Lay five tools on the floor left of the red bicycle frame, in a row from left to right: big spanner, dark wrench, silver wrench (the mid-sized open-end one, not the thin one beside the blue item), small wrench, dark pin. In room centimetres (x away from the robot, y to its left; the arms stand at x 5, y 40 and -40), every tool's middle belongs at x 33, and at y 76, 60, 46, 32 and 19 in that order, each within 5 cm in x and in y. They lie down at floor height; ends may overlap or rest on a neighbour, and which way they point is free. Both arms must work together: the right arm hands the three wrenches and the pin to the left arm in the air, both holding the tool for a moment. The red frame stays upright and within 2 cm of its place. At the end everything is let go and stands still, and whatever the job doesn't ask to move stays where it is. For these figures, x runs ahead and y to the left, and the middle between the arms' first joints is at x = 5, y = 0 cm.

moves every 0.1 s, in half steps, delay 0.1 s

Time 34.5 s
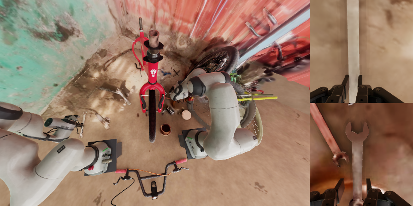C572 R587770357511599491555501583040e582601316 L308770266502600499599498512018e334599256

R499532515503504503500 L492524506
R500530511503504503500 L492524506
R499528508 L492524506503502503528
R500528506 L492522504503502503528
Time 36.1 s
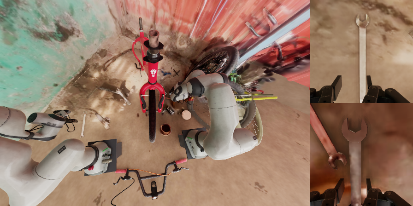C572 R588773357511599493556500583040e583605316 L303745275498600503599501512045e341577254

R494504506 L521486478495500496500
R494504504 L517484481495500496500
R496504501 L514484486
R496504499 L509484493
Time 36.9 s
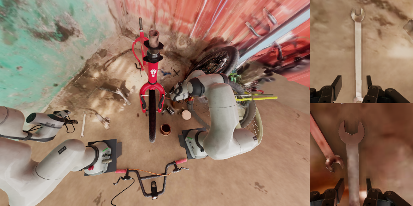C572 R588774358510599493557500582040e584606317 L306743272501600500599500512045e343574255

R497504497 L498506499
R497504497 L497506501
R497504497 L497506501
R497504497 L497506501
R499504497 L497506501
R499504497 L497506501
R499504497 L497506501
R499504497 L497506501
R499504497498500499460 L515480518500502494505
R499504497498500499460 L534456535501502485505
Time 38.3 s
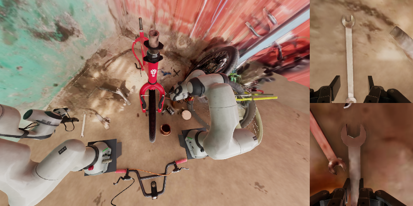C572 R586774358509599493557500582018e584605317 L310739276507600500599493511050e346570255

R500500500500500500482 L505518487
L499508497
L493502502
L490498505
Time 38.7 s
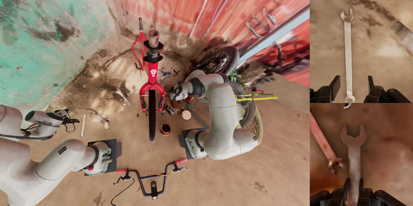C572 R586774358509599493557500582018e584605317 L311741274508600498599492512050e345571255

L492500504
L495500502
hold
hold
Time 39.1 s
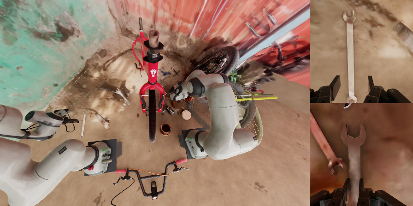C572 R586774358509599493557500582018e584605317 L310741274506600499599494512050e345571255

hold
hold
hold
hold
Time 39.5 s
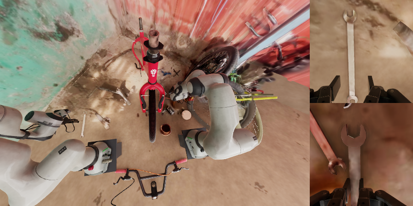C572 R586774358509599493557500582018e584605317 L310741274506600499599494512050e345572255

hold
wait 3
R497476501 L519474517500502494500
R497454503 L539450535501502485500
R492414506 L568410560500502475500
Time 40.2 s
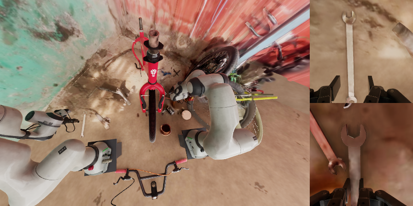C572 R586774358509599493557500582018e584604317 L311741275507600499599493511050e346571254

R489374507 L589374578501502466500
R490332505 L602344589501500462500
R491304495496502501490 L612332592499500461500
R491288488492504504490 L617330590499498460500
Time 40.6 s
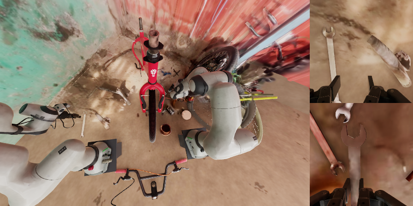C572 R584764363508600495556499583018e584596315 L322728287523597500597478507050e352562252

R491284482489506507490 L621336589499498460500
R491288482487506512490 L622340592499496460500
R495294483486508516490 L620344598499496460500
R496302488484508522490 L619346601500496458500
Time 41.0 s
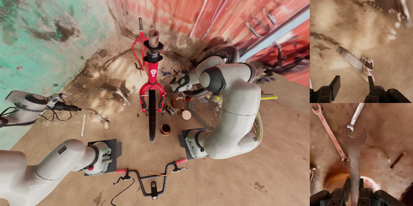C572 R581737367505600492559504581018e588576309 L338705300541591499591459505050e362550247

R493306489482510526490 L618348603500496458500
R488310492482510528490 L620348606500496458500
R483314494482510528490 L623350609500498458500
R477316498483512530490 L627350610500498458500
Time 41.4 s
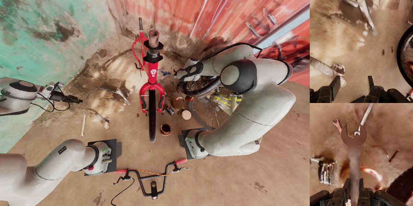C572 R581711370494599484562516577018e598560300 L353684314558581499581442504050e368545245

R470318502483512530490 L630350612500500458500
R462320506482512532490 L633350610500500458500
R455322507482512534490 L633350610500500458500
R445324510480512538490 L635352609499500460500
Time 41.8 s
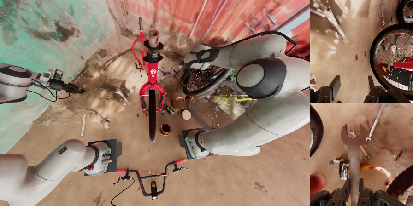C572 R579687372481595477565530570018e602552293 L370665329573569499569428503050e371544247

R438326512480512540490 L637354610499500460500
R428330513481514542490 L642358609499500460500
R419332514480514544490 L644360610498502457500
R408334514478516545490 L646366609498502457500
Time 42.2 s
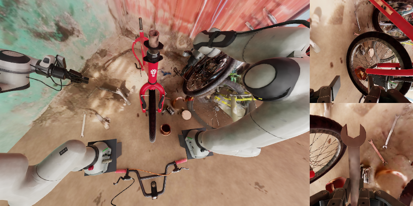C572 R572664376463588470563547561018e605549290 L389645343583556499556417502050e373545249

R401336516476518544490 L646368609498504457500
R392342519475520546490 L650372610498504459500
R385348521473520548490 L652372609498504459500
R376356520471520551490 L655374608499504460500
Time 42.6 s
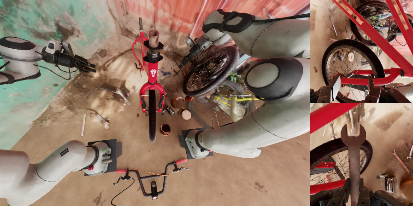C572 R560641379444575466557565549018e607550290 L408628358591541499541409501050e374547254

R372362521471520551490 L656374604499506460500
R367366521471518553490 L657376602499506461500
R366366519471518553490 L658378605497506461500
R364366518471518553490 L659380607497504461500
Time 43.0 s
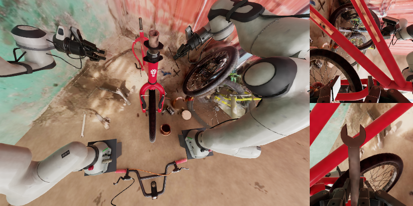C572 R543624383424555465545583534018e608553293 L430612371596527497527404500050e376551262

R365364516471520553490 L659382609499504461500
R366364514471520553490 L656388606498504463500
R368364513471520553490 L653390603497504465500
R368370515472520549490 L637408586498502470500
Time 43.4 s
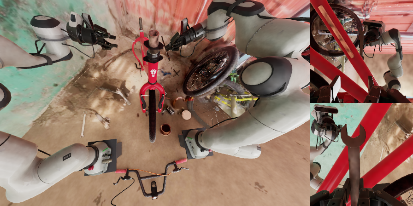C572 R525607386410530468525595517018e607555295 L452598385599513496513401499050e380559271

R366376514473520548490 L625424572497502473500
R367402504477516536490 L616446551497502480500
R367428493482512528490 L612458537495502483500
R382456486488506517490 L609464528496502486500
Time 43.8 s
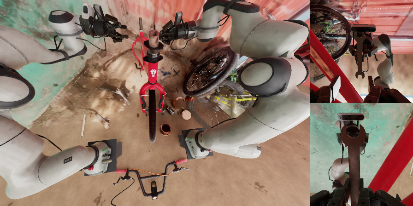C572 R507592390404507474506600504018e605555296 L468591394600505495505400498050e385566279

R397470485492504510490 L607468523496502488500
R432478489495504507490 L581470516495502490500
R460478494495504507490 L555472511495500490500
R478476496497504508490 L533472508495500490500
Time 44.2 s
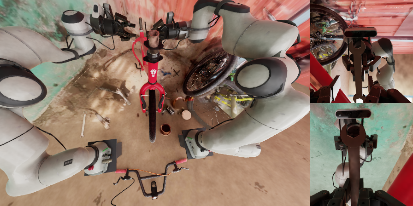C572 R495590388403503475503600501018e601556297 L479590396600504495504400498050e390569282

R484476497497502508490 L521474505495500490500
R484476497497502508490 L521474505495502490500
R484476497497502508490 L522474504495502490500
R485480495498502506490 L523480502496502492500
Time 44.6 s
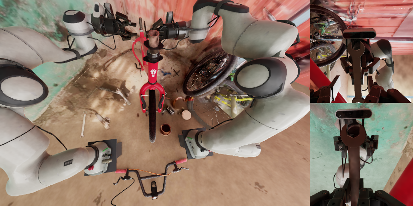C572 R494589389403502476502600501018e600556297 L481589397600503496503400499050e391570283

R486486491 L520486498498502495500
R491492490 L511492498
R496496492 L503498497
R500498494
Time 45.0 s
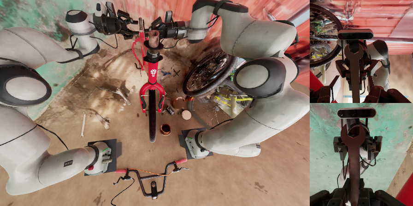C572 R492587388403499476499600500018e600556297 L484587397600499495499400500050e392571284

R503500497 L494502498
R505502498 L494502498
R504502499 L494502498
R504504499 L497502497
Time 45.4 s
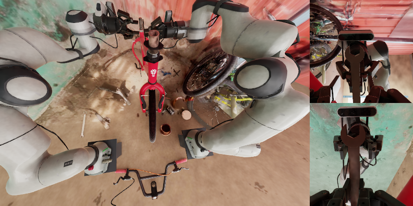C572 R491587388403499476499600500018e600555296 L484587398600499495499400500050e392571284

R504502501 L497500497
R504502501
hold
hold
